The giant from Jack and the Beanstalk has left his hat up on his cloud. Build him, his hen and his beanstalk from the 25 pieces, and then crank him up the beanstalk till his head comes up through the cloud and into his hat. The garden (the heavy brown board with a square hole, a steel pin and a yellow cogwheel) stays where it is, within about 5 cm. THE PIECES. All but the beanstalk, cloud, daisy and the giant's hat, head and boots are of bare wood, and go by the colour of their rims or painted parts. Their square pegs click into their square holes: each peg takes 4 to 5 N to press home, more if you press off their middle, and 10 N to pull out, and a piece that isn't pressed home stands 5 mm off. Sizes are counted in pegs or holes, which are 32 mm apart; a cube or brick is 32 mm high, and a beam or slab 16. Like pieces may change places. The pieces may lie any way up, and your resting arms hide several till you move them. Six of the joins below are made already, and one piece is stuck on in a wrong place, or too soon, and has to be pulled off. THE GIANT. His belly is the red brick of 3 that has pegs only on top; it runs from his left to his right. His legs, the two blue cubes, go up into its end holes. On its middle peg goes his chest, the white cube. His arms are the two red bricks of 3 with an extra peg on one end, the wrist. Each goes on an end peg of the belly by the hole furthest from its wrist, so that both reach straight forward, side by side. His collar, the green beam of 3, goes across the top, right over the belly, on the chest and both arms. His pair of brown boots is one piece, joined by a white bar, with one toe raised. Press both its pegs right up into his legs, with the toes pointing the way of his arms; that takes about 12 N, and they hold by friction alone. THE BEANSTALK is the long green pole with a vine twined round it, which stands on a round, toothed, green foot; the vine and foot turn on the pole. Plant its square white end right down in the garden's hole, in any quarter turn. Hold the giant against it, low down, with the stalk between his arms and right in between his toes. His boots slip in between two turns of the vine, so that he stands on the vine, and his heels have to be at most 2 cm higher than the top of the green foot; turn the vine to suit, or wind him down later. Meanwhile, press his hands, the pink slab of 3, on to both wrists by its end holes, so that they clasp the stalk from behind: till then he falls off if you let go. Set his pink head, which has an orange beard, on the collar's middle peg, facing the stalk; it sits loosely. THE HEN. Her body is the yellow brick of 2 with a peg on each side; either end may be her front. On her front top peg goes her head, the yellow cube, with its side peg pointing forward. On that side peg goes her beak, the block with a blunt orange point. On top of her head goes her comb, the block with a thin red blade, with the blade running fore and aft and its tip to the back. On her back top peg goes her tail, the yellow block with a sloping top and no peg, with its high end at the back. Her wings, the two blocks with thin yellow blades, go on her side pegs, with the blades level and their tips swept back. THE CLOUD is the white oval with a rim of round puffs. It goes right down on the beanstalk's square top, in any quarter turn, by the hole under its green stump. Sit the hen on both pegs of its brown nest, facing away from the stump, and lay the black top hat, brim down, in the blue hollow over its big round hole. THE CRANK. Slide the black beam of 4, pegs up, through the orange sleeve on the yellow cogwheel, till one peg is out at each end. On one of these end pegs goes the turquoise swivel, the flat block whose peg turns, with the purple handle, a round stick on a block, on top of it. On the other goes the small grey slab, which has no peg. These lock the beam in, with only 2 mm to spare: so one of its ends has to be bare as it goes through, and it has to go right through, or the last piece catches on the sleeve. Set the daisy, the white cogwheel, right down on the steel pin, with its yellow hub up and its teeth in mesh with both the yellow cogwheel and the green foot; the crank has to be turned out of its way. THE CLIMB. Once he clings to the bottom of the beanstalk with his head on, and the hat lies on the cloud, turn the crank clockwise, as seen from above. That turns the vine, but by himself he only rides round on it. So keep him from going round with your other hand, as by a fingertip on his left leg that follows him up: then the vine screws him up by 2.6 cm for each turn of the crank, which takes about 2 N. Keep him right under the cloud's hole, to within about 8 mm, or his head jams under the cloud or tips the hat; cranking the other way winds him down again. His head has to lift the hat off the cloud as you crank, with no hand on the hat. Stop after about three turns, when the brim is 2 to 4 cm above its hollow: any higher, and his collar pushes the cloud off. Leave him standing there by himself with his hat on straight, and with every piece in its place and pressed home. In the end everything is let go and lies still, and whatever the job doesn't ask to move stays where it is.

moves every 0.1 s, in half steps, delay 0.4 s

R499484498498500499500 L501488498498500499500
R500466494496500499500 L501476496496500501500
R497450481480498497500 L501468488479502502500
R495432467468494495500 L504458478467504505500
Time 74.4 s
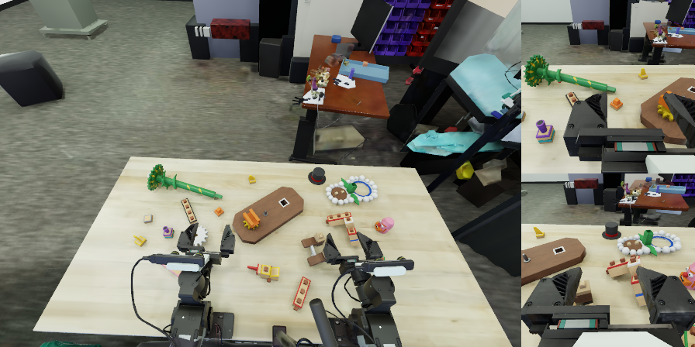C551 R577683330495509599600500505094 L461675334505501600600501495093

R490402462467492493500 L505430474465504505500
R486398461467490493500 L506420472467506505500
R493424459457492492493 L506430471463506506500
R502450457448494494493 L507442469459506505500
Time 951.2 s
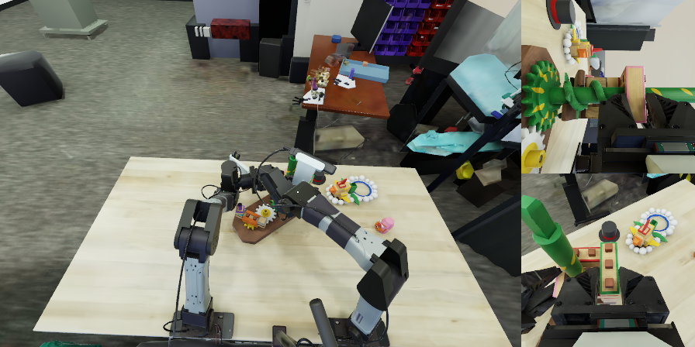C551 R544661369547549573584500446031 L525668381598501521501400500031

R379480539522480554490 L566502406500544500490
R379480539522480554490 L565502408500544500490
R379480539522480554490 L565502408500544500490
R379480539522480554490 L565502408500544500490
R379480539522480554490 L566502406500544500490
R379480539522480554490 L565502408500544500490
R379480539522480554490 L565502408500544500490
R379480539522480554490 L566502406500544500490
R439514512502488523490 L532500453500522500490
R498546485481494493490 L500500500500500500490
R496544486481494495490
R493542488482494497490 L505500497
R491540489484494498490 L505500495
R491538489484494498490 L504498495
R491538489484494498490 L503498497
R491536489486494498490 L503498497
R493536490486494498516 L503498497
R493536490486496498516 L503498497
R496536486485496496518 L503498497
R504540478479496492505
R509534467477498487500 L498496499
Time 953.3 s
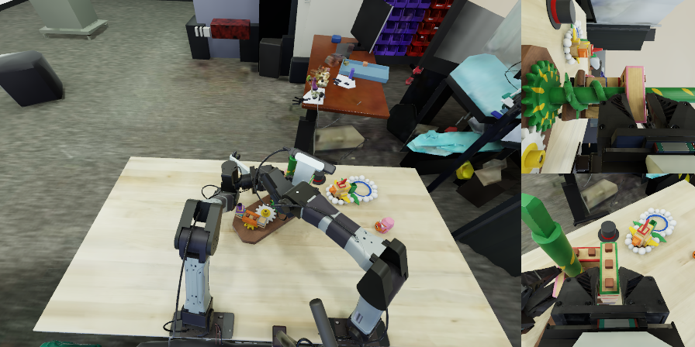C551 R544662369548549573584499446031 L525668381598501521501400500031

R512528456473498486500 L498496499
R506504448475498487500 L498496499
R499488444477498487500 L498496499
R487474451482498491500 L498496499
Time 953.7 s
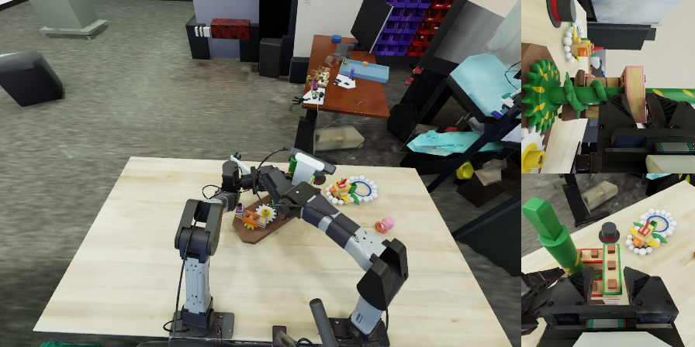C551 R544661369548549573584500445049 L526668380598501521501400501031

R481474457485498494500 L498496499
R483492466485498496500 L498496499
R489510472483498493500
R498530477480498490500
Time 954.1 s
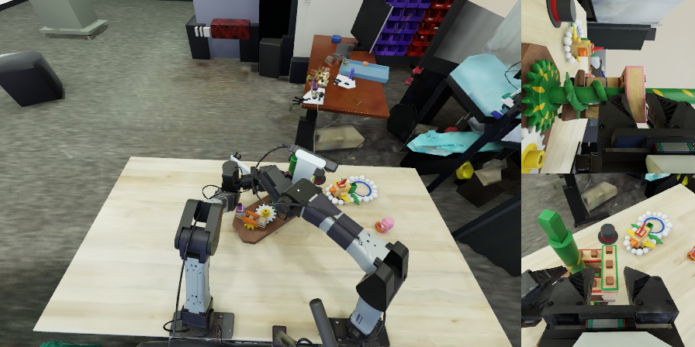C551 R543653366547548574584501446049 L526668380598501521501400501031

R503544480479498488500
R503550480477498487500 L498496499
R503550482477498487500
R503550482478498490500
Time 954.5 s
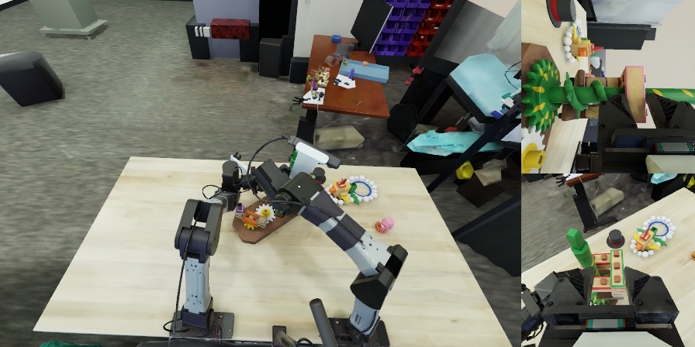C551 R538643364545546576584508446049 L526668380598501520501400501031

R503548482478496490500
R503546482478496490500
R503546482478496490500
R503546482478496490500
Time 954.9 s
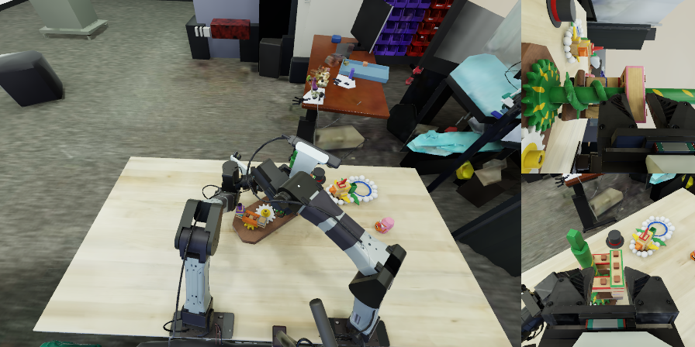C551 R539643364546546576584507446049 L526668380598501520501400501031

R503546482478496490500
R503546482478496490500
R501546482480496490500
R500542485481496493500
R497534489485498494500
